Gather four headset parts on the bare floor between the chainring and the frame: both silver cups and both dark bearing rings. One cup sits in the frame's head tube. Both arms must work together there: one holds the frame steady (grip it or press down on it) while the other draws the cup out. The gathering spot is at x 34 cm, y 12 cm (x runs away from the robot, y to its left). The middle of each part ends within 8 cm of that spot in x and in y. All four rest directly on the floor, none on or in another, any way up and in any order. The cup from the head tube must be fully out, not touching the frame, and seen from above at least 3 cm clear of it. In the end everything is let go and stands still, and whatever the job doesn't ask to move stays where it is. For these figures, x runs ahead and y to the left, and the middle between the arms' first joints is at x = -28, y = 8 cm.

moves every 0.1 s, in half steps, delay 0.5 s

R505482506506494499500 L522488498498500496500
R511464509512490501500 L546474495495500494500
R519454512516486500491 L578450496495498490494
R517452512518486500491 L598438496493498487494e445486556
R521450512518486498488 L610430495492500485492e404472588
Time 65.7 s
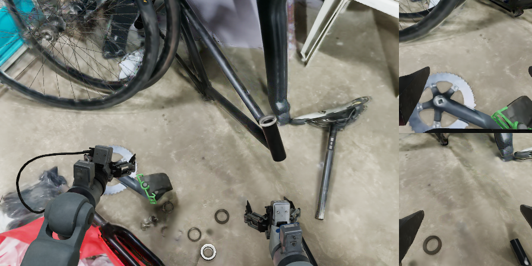C562 R547743330492558581600500510102e573684181 L442742366518558580597500478101e409698218

R519454510516484500493 L608434491491502491495e421472598
R521452512518484500491 L620430490495504490493
R521454512518486498494 L614430493495502488495
R521456510516486498491 L612432491493502487493e522498582
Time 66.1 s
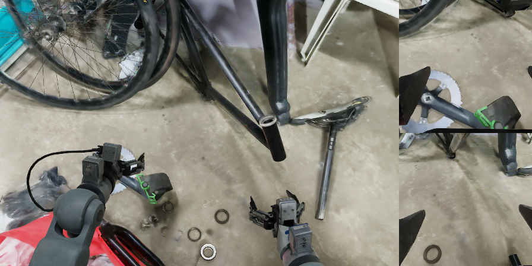C562 R548735332485550585598500518097e579681181 L452737365520561577598493480099e412699221

R521454512516486500494 L608430493493502487495e536498581
R523454512516486500491 L608430495493500487493
R521454512518486500494 L610432493493500487495
R521456514516488498492 L610434493493500487493e579500563
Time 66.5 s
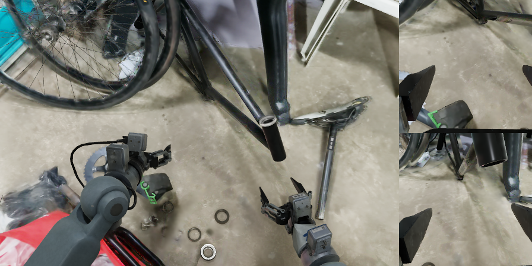C562 R551724335474538589596497529086e586676181 L473725363524564573597483482090e402696237

R521460514514488499494 L606436493493500487495e577492563
R513474509510494499500 L606436493493500487493
R511496505 L606436493491498487495
L606438491491498487493e579474563
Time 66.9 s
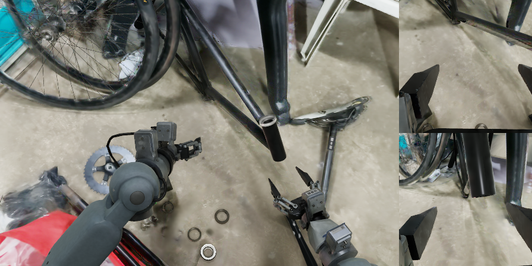C562 R554714338464526590592493539076e591673182 L495712361530566568595473485083e412696251

L602440492491498487495e550460579
L578452498493500493495
L564460498495500494500
L530480501e496472545
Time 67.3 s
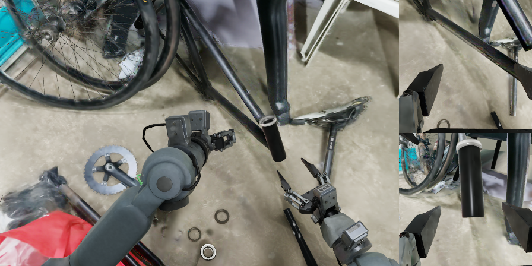C562 R557707339459519589589489544069e594672184 L516700359536568564592463487075e429696262

L510492501e492486521
hold
hold
hold
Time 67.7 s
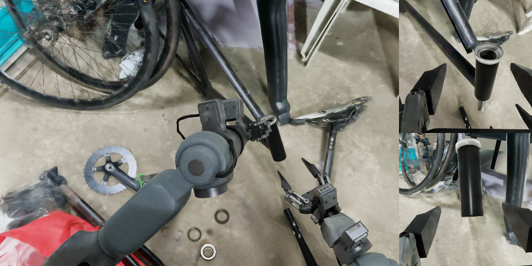C562 R557708339459519589589489544069e594672184 L535689357541569560589454491069e440690274

hold
R490508523 L511518513
R482518546 L523538526502500500500
R478520560500498502500 L527548531e483478530
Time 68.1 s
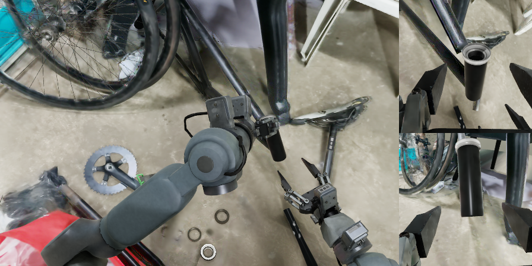C562 R557708340459519589589489544069e594672185 L538687357541569560588454492068e440687279

R474522567 L527550529e480470540
R478516560502500500490 L517538532502500504492
R479512550502500500490 L517532524500500504492
R489506527500500500460 L509518513500500502494e494482521
R497502508498500500460 L504504504e490484517
R502502500498500500460
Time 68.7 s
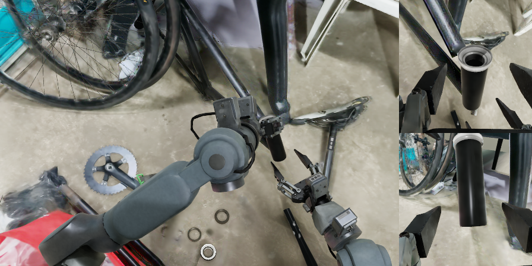C562 R554711349458518589589489544069e593678192 L542694362542568560588453492068e439685282

R502502500500500500462
R500502500500500500461
R500502500500500500461
L500500500500500500460
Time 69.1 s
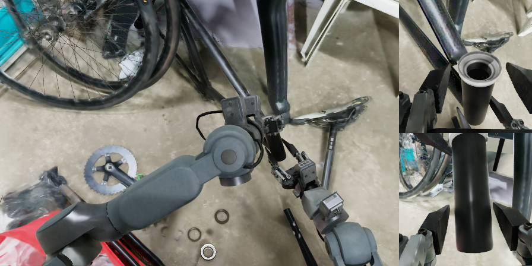C562 R550713357458518589589489544045e591683200 L545699366541568561589454492061e438681286

L500500500500500500460
L500500500500500500460
L500500500500500500460
L500500500500500500460
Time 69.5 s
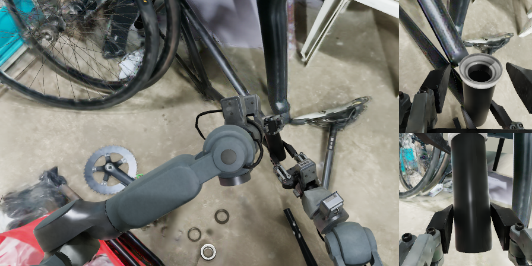C562 R550713357458518589589489544040e591683200 L545699366541568561589455491061e437681287

L500500500500500500460
hold
hold
hold
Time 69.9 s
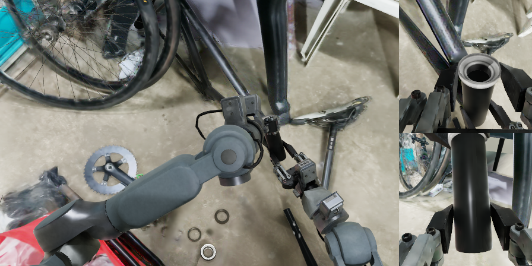C562 R550713357458518589589489544040e591683200 L545699366541568561589455491043e437681287

hold
L496496504
L495490507
L493486511e479470532
L491480513e472460541
L490476517
L488472521
R504500502 L485464528e481464532
R504500502 L481456532e476454539
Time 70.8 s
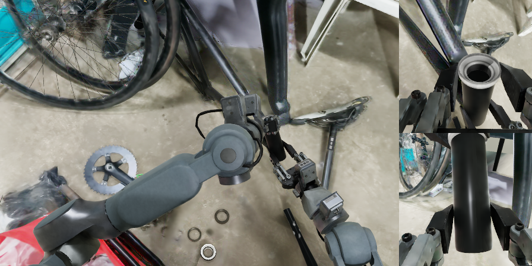C562 R550713357458518589589489544040e591683200 L545699366541569560589454491043e437680288

R504502500 L490470521
R504502500 L502492502
hold
hold
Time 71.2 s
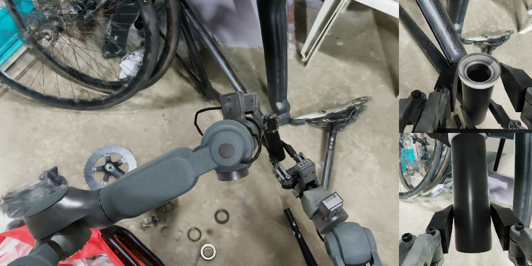C562 R550713356457517589589489545040e591683200 L544698367541569559589455491043e433675292

hold
hold
R502500502498500500529 L472494501
R502500502498500500529 L444490504
